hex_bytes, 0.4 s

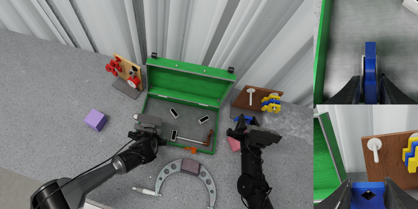R 315 645 271, 18 17 97, 97 13 -21, 35. L -24 772 263, 14 82 55, 97 -1 -24, 24. Camera 807, 0 89 45, 100 0 0

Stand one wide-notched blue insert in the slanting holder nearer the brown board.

77743456AB08817D8CCC98077F97E480B81B7F1BCF
